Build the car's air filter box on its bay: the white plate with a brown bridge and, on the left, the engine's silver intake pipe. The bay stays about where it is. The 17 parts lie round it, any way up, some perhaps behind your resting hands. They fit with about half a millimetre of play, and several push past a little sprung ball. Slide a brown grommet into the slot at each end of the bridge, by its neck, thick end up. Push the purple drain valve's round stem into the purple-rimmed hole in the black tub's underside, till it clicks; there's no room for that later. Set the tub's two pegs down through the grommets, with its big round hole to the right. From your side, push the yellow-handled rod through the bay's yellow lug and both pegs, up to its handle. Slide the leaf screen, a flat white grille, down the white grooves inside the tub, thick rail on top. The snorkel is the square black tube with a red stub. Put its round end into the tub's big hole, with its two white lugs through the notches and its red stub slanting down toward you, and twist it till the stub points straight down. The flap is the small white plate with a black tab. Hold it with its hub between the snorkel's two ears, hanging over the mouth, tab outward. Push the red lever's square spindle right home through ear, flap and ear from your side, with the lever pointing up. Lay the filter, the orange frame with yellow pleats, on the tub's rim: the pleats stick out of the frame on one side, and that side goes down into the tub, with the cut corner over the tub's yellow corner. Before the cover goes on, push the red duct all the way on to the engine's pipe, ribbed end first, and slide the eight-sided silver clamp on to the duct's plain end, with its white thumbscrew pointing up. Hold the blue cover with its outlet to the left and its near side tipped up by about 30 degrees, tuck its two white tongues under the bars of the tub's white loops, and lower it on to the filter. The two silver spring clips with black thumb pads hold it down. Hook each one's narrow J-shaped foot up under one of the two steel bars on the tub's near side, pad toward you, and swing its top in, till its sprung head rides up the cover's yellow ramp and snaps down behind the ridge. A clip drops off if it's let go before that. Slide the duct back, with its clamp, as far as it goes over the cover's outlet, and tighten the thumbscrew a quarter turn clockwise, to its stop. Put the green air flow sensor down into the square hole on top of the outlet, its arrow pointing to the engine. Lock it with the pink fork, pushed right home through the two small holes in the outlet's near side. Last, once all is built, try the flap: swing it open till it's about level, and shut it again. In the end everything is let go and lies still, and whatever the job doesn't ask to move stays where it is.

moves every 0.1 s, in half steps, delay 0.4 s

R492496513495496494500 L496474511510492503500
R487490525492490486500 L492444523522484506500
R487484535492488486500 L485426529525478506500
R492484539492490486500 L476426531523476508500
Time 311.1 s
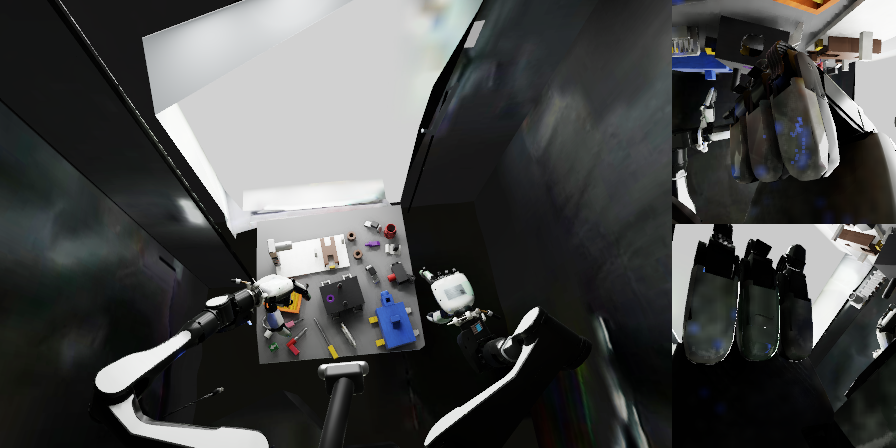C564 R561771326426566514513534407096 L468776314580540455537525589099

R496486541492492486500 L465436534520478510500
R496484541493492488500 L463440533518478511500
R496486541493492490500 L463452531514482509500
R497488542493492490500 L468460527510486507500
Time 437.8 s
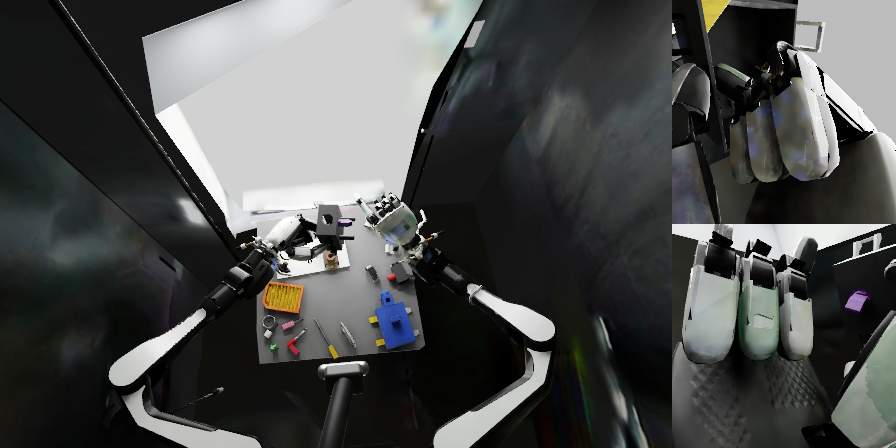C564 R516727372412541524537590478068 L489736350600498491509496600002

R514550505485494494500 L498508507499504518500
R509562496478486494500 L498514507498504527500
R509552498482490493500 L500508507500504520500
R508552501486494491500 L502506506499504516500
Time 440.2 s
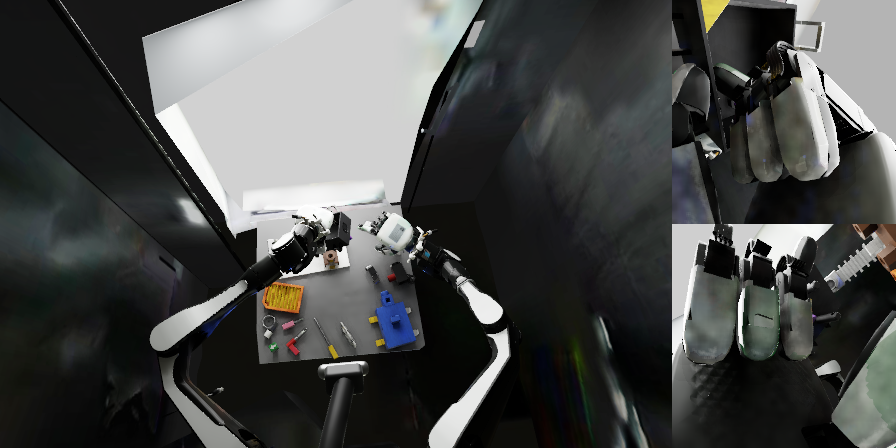C564 R522779374423562485560562450069 L487752357546588486509511599002

L512522499504490535500
L512522499505490534500
L512522499506488531500
L513520498506488528500
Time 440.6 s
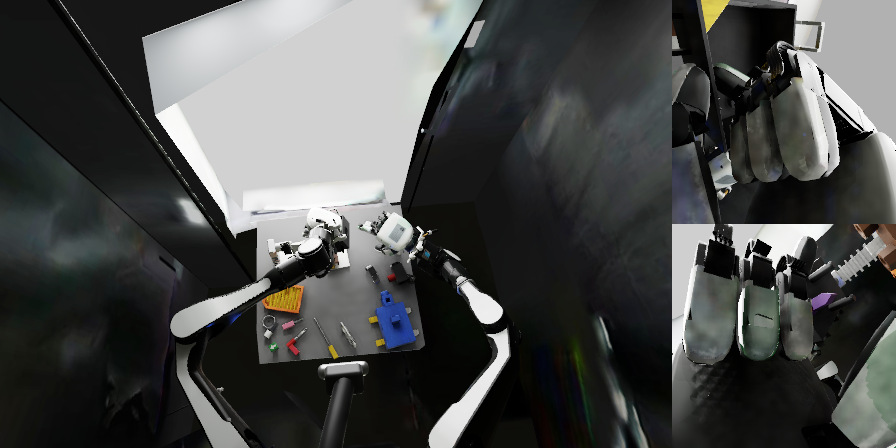C564 R522778374423562485560562450069 L487756357525596491501510600002

L510516497504490522500
L509514498504490519500
L506514501506488521500
L504514499504488519500
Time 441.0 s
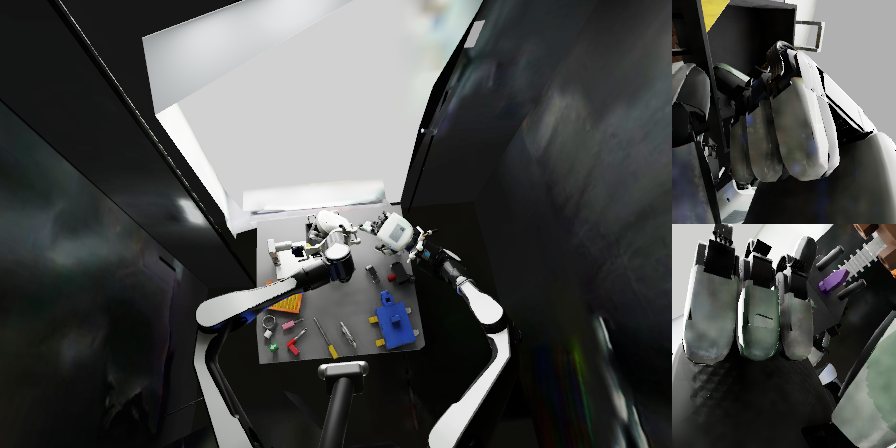C564 R522778374423562485560562450069 L488760357508600495492505600002

L506508498501494512500
L504500499
L500496503
L497496502
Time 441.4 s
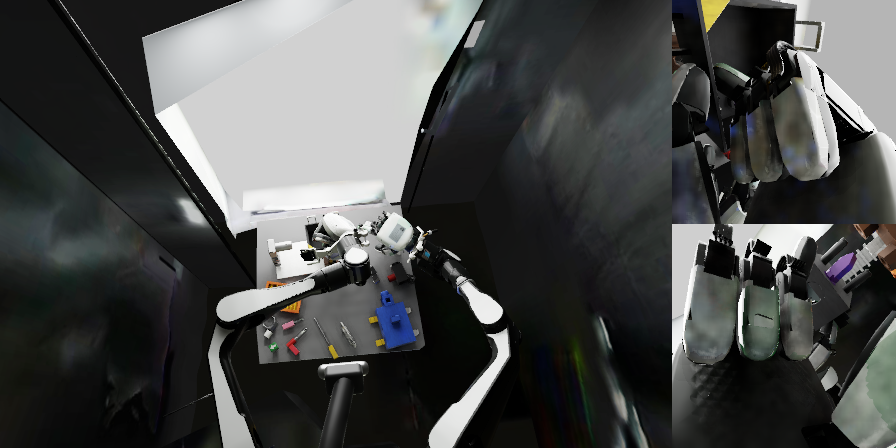C564 R522778374423562485560562450069 L489763357494600499483500599002

L494496502
L494496502
L494498502
L496498501
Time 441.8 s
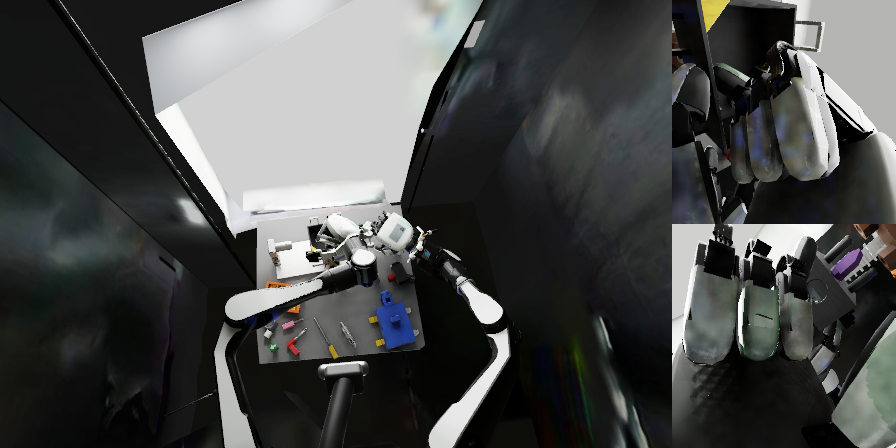C564 R522778374423562485560562450069 L491763357493600499483500599002

L496498501
L496498501
L494498502
L494498502
L496498501
L496498501
L496498501
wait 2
L497506500
L497512500
L499514498
L499516498
L499516498498502501500
L500512500
L500504500
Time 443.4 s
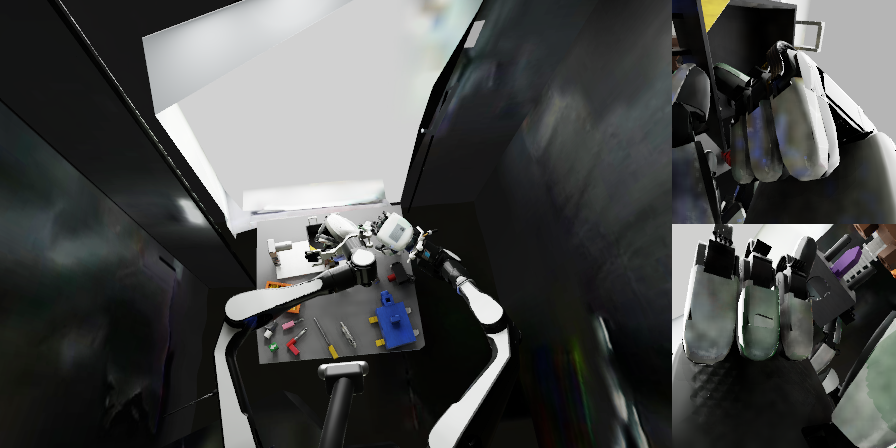C564 R522778374423562485560562450069 L490764357492600499482500598002

L501496502
hold
hold
hold
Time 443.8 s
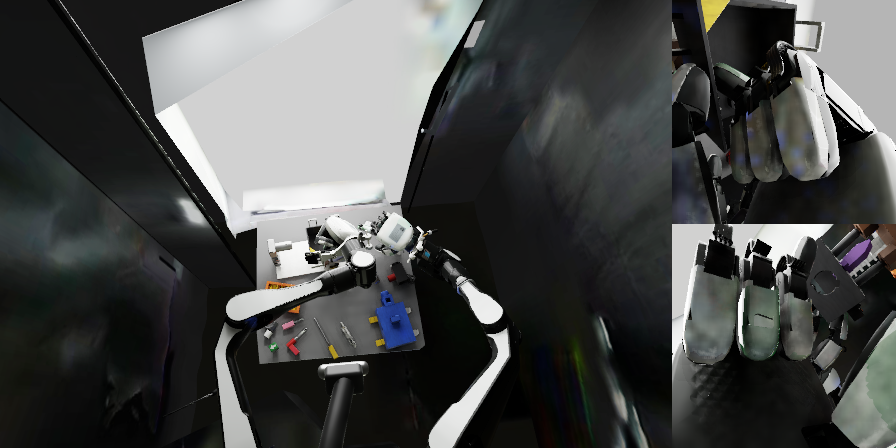C564 R522778374423562485560562450069 L490766357492600498483500599002

hold
hold
L502504499
L503506498
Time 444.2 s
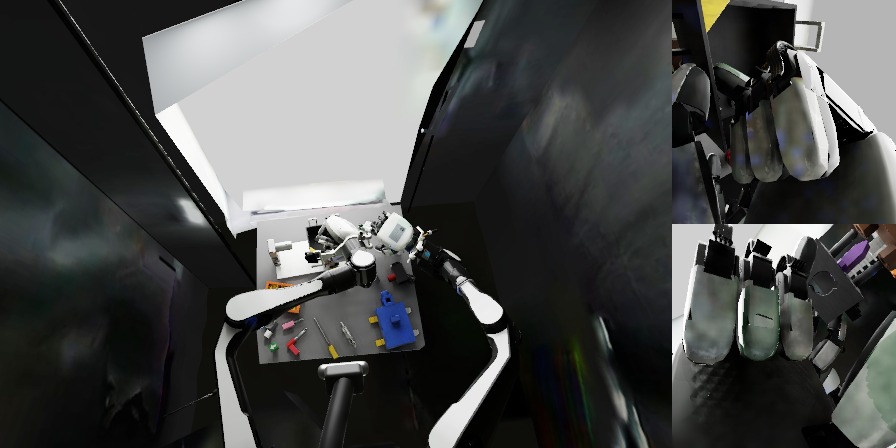C564 R522778374423562485560562450069 L490766357491600498483500599002

L502506496
hold
L500500500
L500496503
L501496502
L500498500
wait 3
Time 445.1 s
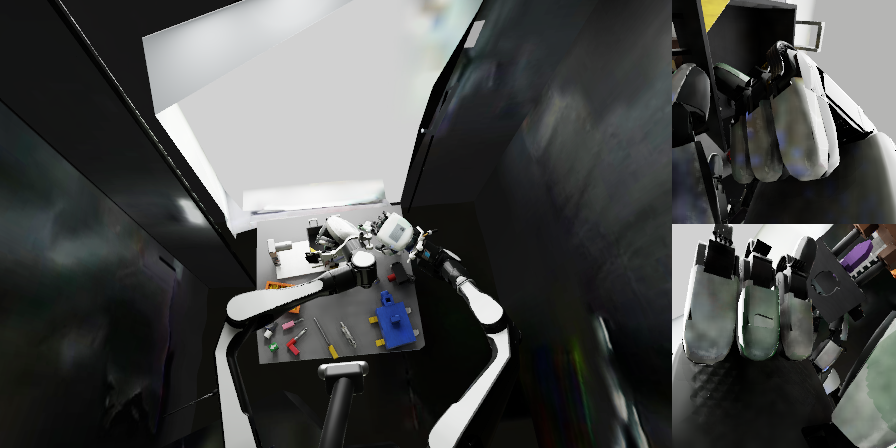C564 R522778374423562485560562450069 L490766357492600498483500599002

L496500501
L490500503499498498500
L492500503
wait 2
L500500500
hold
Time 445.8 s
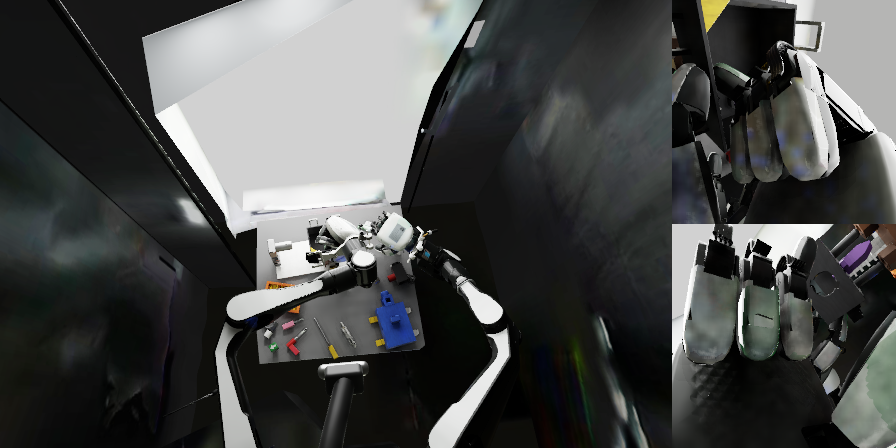C564 R522778374423562485560562450069 L490766357492600498483501599002

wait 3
L503504500
L506508498501502502500
L506512498
L504512499
L502510499
L500510500
L498506501
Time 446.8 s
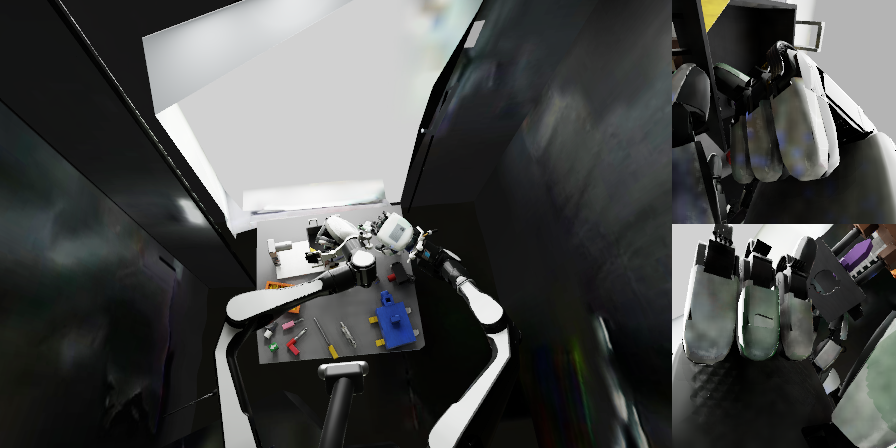C564 R522778374423562485560562450069 L490767357492600498483500599002

L500500503
hold
hold
hold
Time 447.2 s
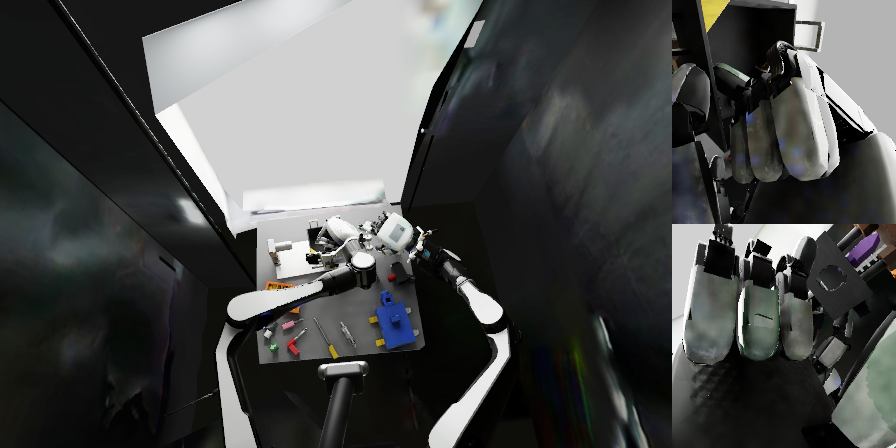C564 R522778374423562485560562450069 L490768357492600498483501599002

hold
L500508500
L498518501
L498524501
L498522501
L497522500
L498518501
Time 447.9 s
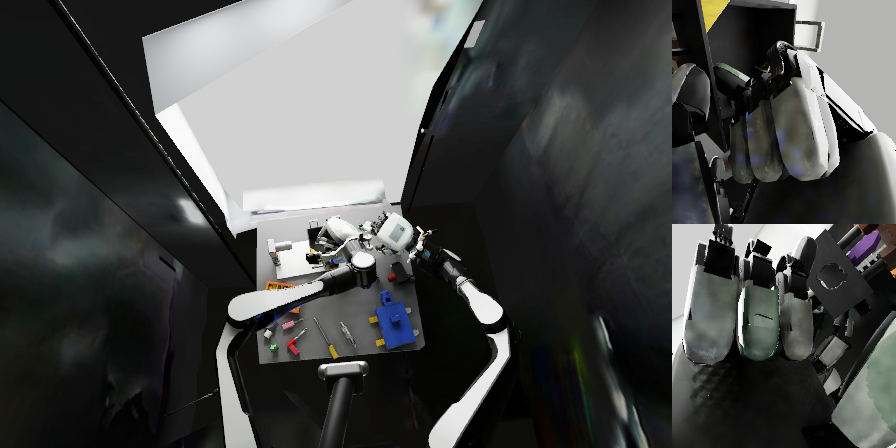C564 R522778374423562485560562450069 L490769357492600498483500599002

L498514501
L498512501
L498514501
L499512498
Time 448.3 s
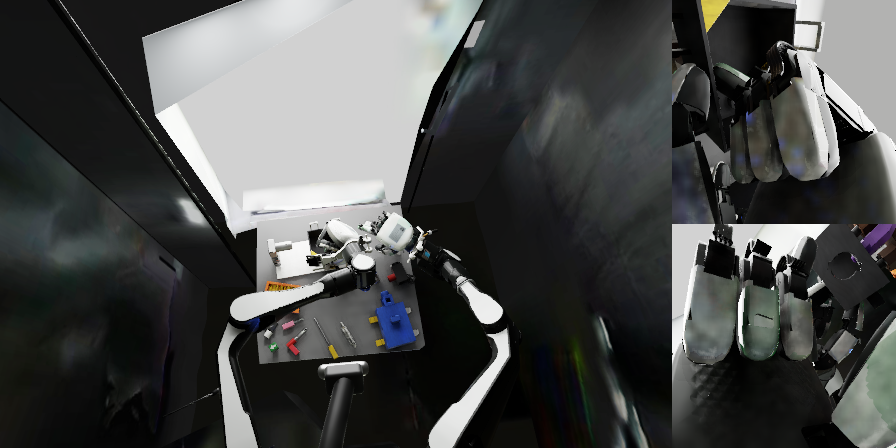C564 R522778374423562485560562450069 L490773357492600498484501599002

L497508500
L498506501
L498502501
L498500501
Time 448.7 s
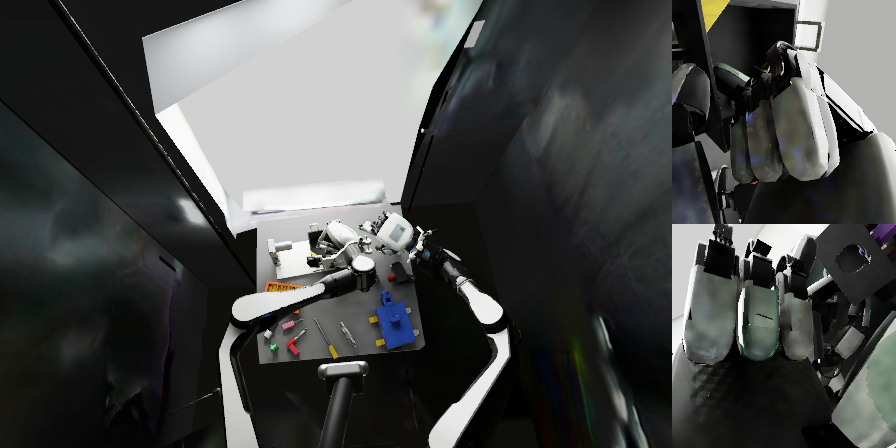C564 R522778374423562485560562450069 L490775357492600498484501599002

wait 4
L498500501502498499524
L498500501502500499524
L500500500500500500518
L502504496497500500512
L502504496497500500508
L501504494499500498506
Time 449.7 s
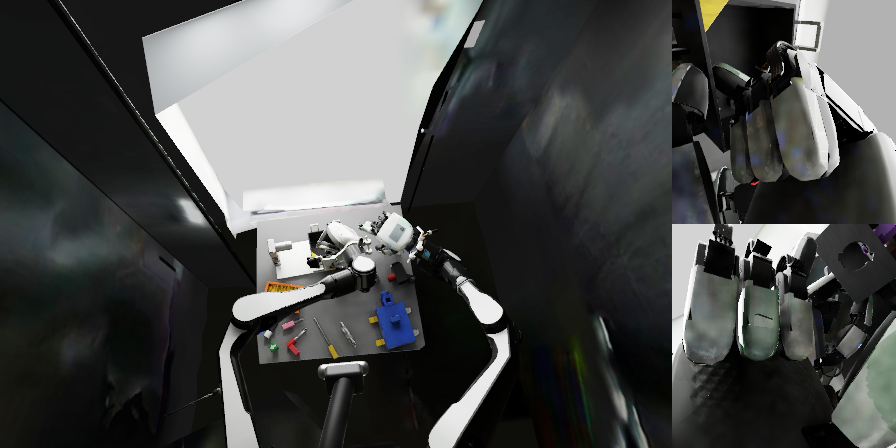C564 R522778374423562485560562450069 L490775357492600499483500599007

L501504494499500498505
L501504494497500500505
L502506496
L500484497
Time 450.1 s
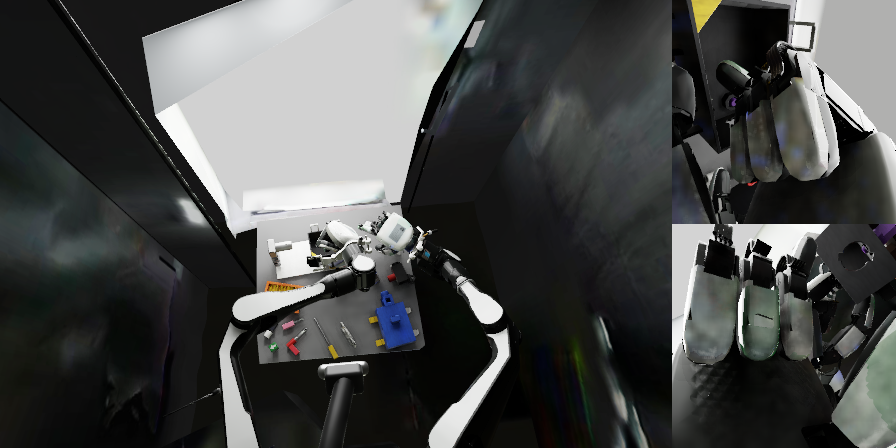C564 R522778374423562485560562450069 L490775358491600500483499599017

L499462498
L502452499
L503454498
L502478493498500501500
L502500493
L501510492
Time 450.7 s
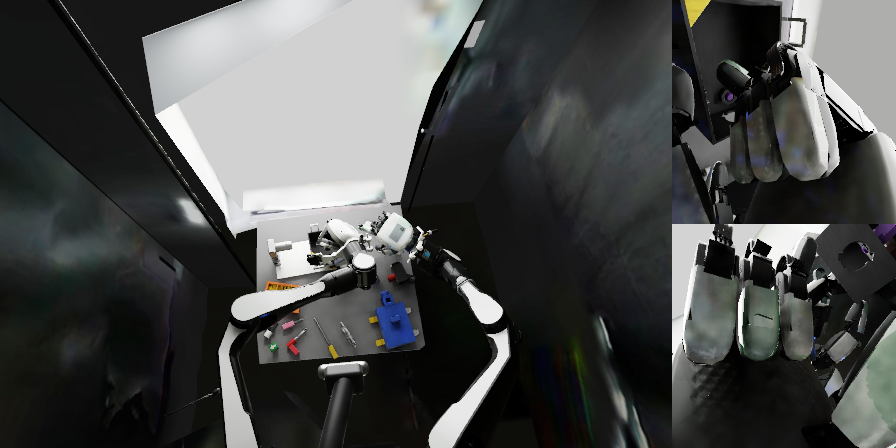C564 R522778374423562485560562450069 L490769358492600500483499599018

L501510492
L502506493
L502506493
L501506494
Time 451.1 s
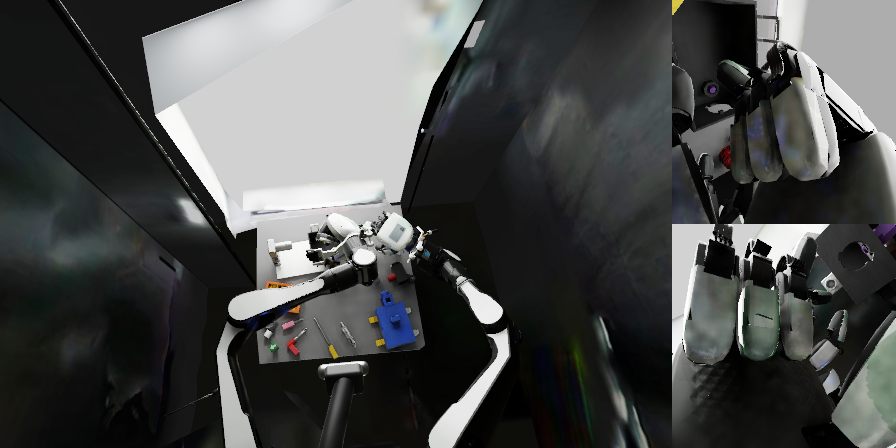C564 R522778374423562485560562450069 L490765359491600500483498599018

L501504494
L500502497
hold
hold
hold
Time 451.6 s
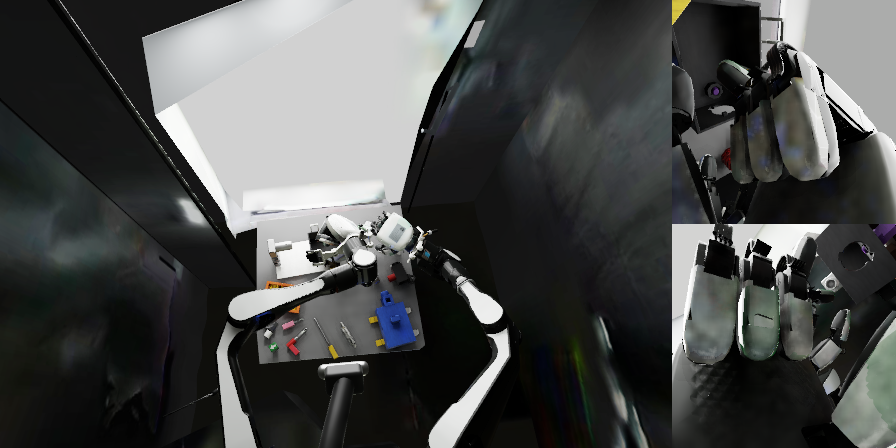C564 R522778374423562485560562450069 L490766358491600500483499599018

hold
R491478482501500502500 L485476496499502486500
R484458459504502502500 L469448496500506470500
R480450440507496500500 L440442497500504467500
R481456432508492494500 L419450499503502470500
R488468441508492494500 L424470492500502477500
R489474446510490493500 L422482486497502480500
R487476447514488489500 L419482489499502478500
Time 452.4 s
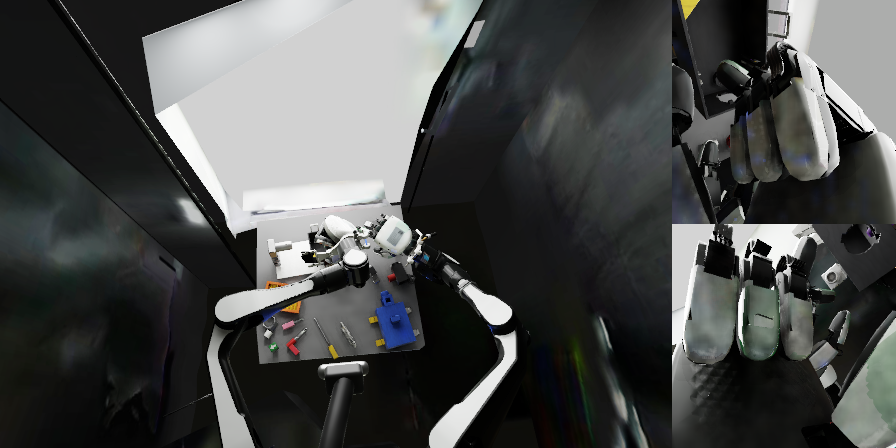C564 R519773368423562487560564452069 L488759357506600498488503599018

R487476447514488489500 L422482489499504478500
R486478445514488489460 L418484487500502480500
R486480445515488486460 L410486488499500478500
R486482445513488488467 L418488487500500480500
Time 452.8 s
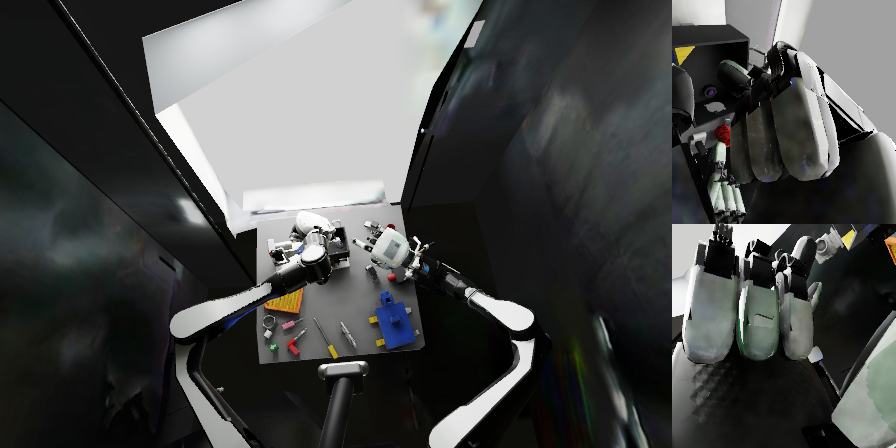C564 R517768357428568488567564462069 L475755354521598496491506599019

R486484445514488489483 L417488490502498479500
R486486445514488489493 L414490490500500480500
R485488446514488489500 L413488491499498478500
R484488442516488488500 L413488491500496477500
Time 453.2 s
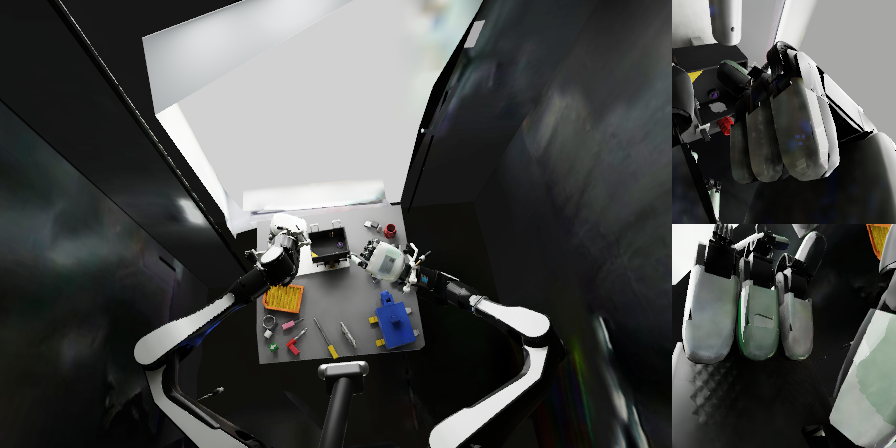C564 R514765348434574489574562473039 L463753352532595494496508600019

R483490438518486487500 L413486491500498477500
R486492445513488488500 L423488491500496480500
R485500441512488486500 L425486494500494477500
R487504432515486484500 L424486492500498477500
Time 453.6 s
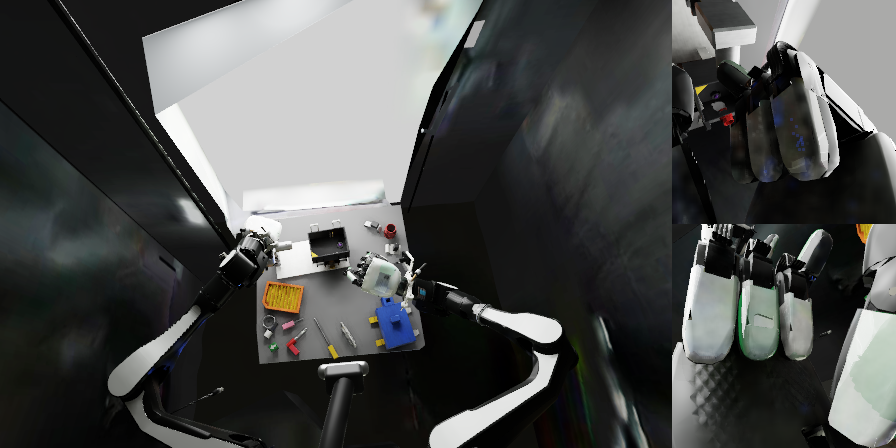C564 R511762337442581494581557487028 L448751349545589491501510600019

R489506446512488489500 L444486495500496483500
R486506445513488488500 L464494499498494491500
R484506439520486483500 L489502498
R478510424521482482500
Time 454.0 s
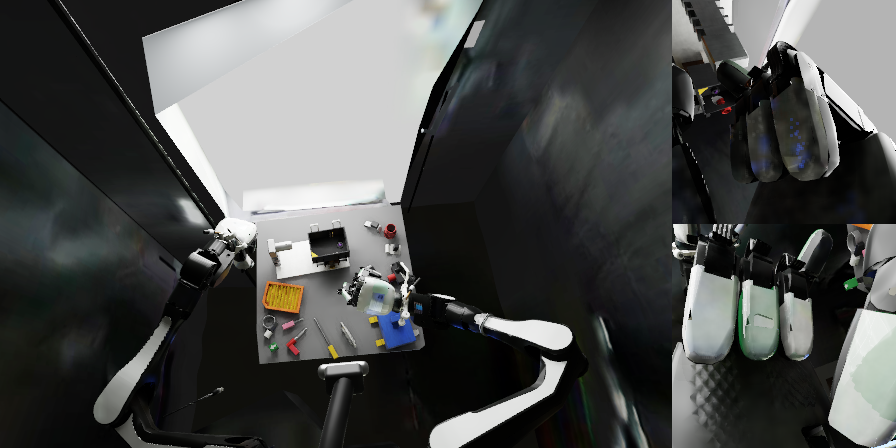C564 R508762327449586498586551499028 L437749347554583489505510599019

R476514422520480483500
R476522425517480482500
R473524428520480483500
R482518453510488490500
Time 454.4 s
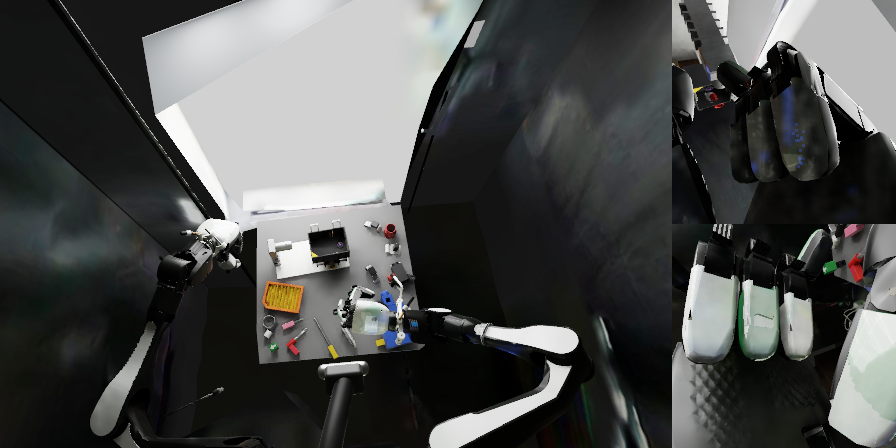C564 R504763314459591507590540516028 L430748347559580490502511599019

R482522453510486490500
R483528455519484486500
R483542448518482481500
R478546444517482482500
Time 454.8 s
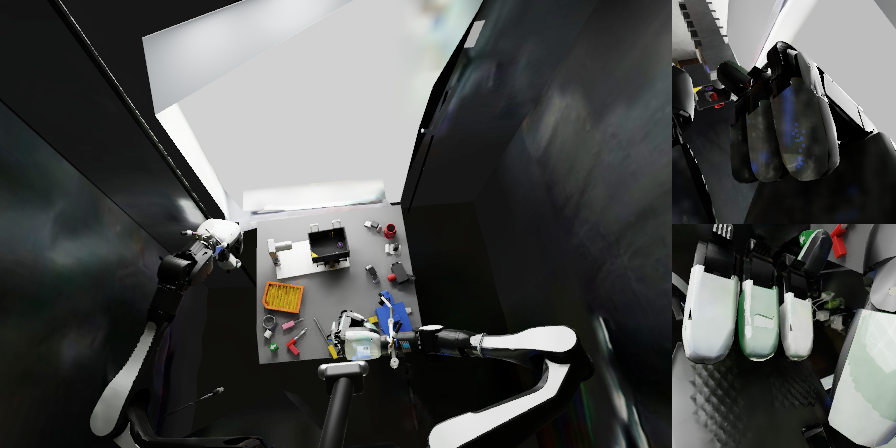C564 R501766303467593514591528530028 L430748347559580490503511599019

R481552454516486485500
R484554462509488488500
R489544473501492492500
R491534484502496496500
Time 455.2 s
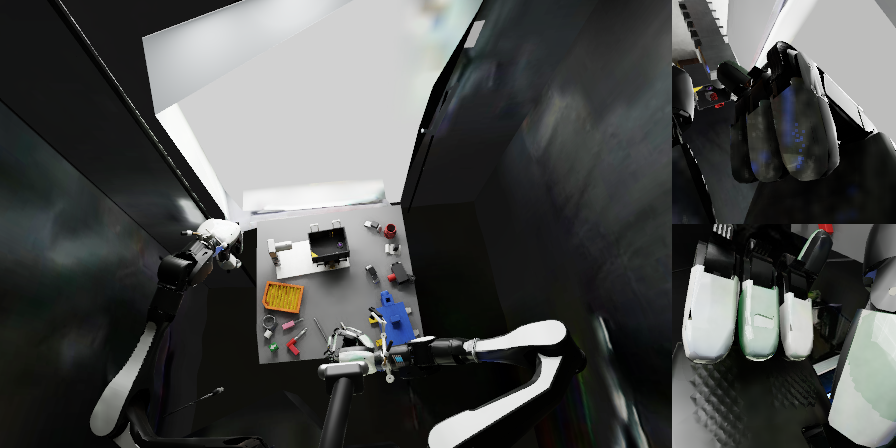C564 R497772295476593527589511544028 L430748347559580490503511599019

R492530489
R495530486
R494524489
R494520492
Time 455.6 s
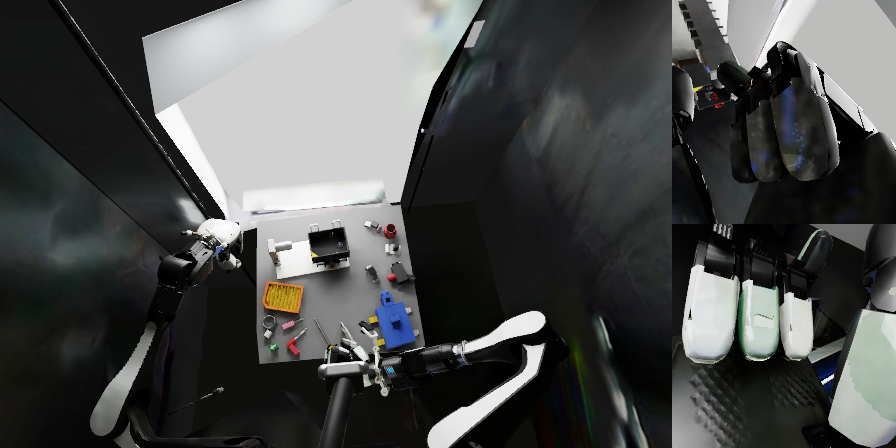C564 R495779291479593531587504549028 L430748347559580490503511599019

R495518494
R495518494
R496516495
R496508498
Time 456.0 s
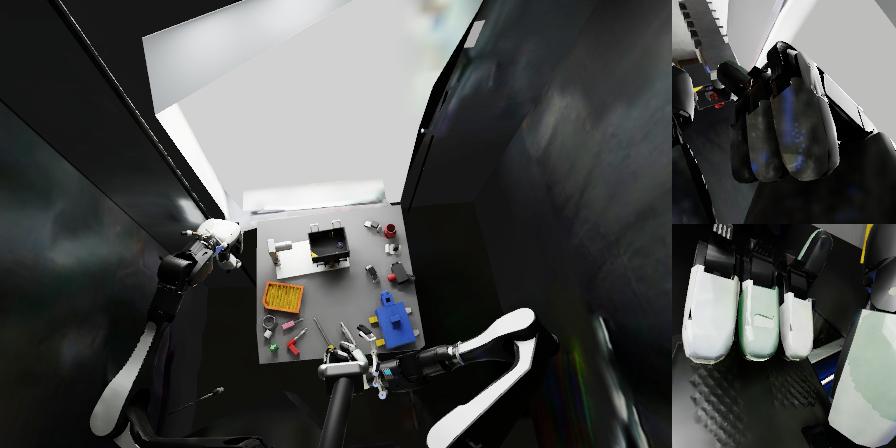C564 R494785289480593531587503549028 L430748347559580490503511599019

R497500500501498502500
hold
hold
hold
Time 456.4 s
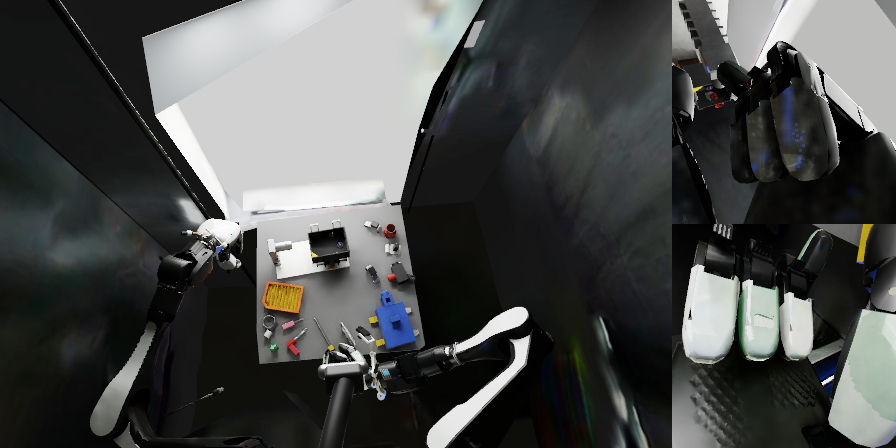C564 R494787289480593531587503549028 L430748347559580490503511599019

hold
R500516500499500498500
R501528502
R501526502498500497500
